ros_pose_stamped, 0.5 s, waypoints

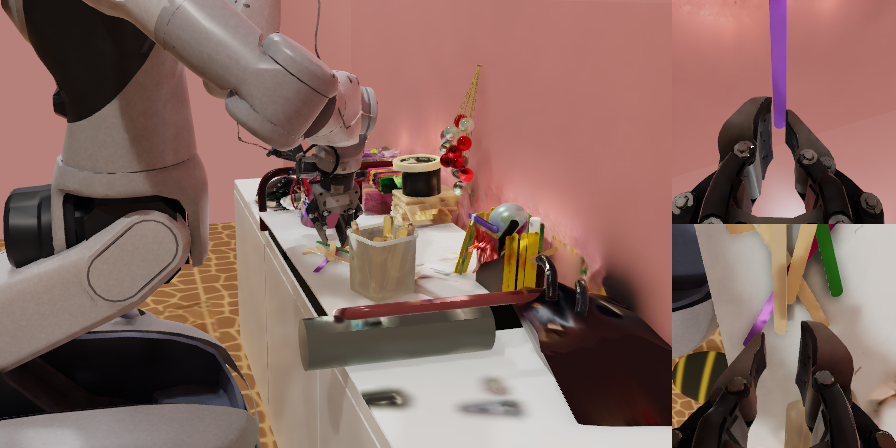R 333 -40 48, -1 28 -96, 100 2 0, 21. L 390 248 231, 82 47 -33, -50 87 -1, 8. Camera 49 -1295 466, 22 93 -29, 97 -23 0
right_pose: {position: {x: 0.3326, y: -0.0400, z: 0.0479}, orientation: {x: -0.694, y: -0.706, z: -0.098, w: 0.101}}
right_gripper: {position: 0.0215}
left_pose: {position: {x: 0.3900, y: 0.2485, z: 0.2312}, orientation: {x: -0.211, y: 0.786, z: 0.147, w: 0.562}}
left_gripper: {position: 0.0077}

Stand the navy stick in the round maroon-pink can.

right_pose: {position: {x: 0.3309, y: -0.0369, z: 0.0256}, orientation: {x: -0.694, y: -0.707, z: -0.097, w: 0.101}}
right_gripper: {position: 0.0214}
left_pose: {position: {x: 0.3915, y: 0.2491, z: 0.1769}, orientation: {x: -0.212, y: 0.784, z: 0.154, w: 0.562}}
left_gripper: {position: 0.0035}
